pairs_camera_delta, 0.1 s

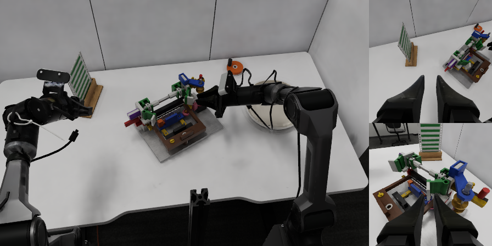R 51 -76 1159, -92 4 40, 21 -79 57, 14. L -281 -51 952, 19 -16 97, 97 15 -16, 17. Camera 1039, 0 -57 -82

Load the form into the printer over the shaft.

R: position x=+7 y=-19 z=-26 rotation rx=+2.4 ry=+0.2 rz=+1.0 grip=-1 | L: position x=-8 y=-24 z=+24 rotation rx=+1.2 ry=+1.4 rz=+0.3 grip=+1
